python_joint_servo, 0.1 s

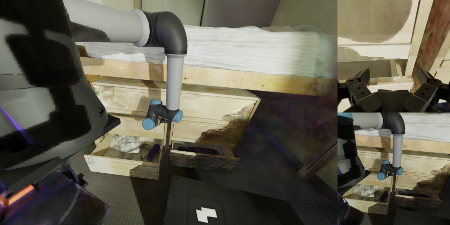R joints -187 -5 90 -58 76 170, 649 123 -680, 89 15 -43, 19 -98 5, 85. Camera -62 -218 -172, 82 31 -48, 39 -92 7
arm.servo_j([-3.257, -0.088, 1.566, -1.017, 1.322, 2.959])
arm.gripper.move(0.085)

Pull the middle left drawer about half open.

arm.servo_j([-3.242, -0.111, 1.511, -0.850, 1.299, 2.930])
